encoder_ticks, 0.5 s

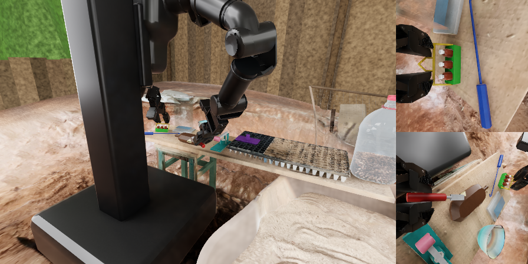R joints 41 -53 25 -112 -9 2 6, 149 -164 57, 41 58 -70, 82 -58 0, 18. L joints 11 34 -30 -109 -114 -17 -61, 339 234 59, 52 21 -83, -37 93 0, 31. Camera -701 -649 447, 82 48 -32, 51 -86 0
2518,1449,2329,778,1946,2069,2119,18,2173,2431,1704,811,755,1851,1357,31

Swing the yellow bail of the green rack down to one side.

2518,1449,2329,778,1946,2069,2119,0,2037,2431,1766,906,1027,1640,1289,0
